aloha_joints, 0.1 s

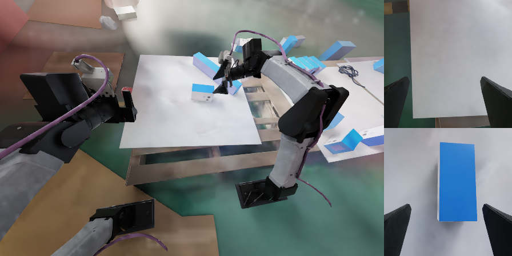R joints 3 133 123 -51 -54 -64, 530 -158 140, 25 82 -51, 97 -21 13, 86. L joints -5 76 60 -21 2 2, 378 261 187, 79 -11 -60, -14 -99 0, 87. Camera 113 57 557, 39 -12 -91, -14 -99 7
[-0.091, 1.319, 1.044, -0.372, 0.039, 0.033, 1.00, 0.045, 2.328, 2.144, -0.883, -0.943, -1.122, 0.99]

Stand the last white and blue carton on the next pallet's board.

[-0.091, 1.319, 1.044, -0.372, 0.039, 0.033, 1.00, 0.055, 2.379, 2.198, -0.858, -0.903, -1.038, 1.00]
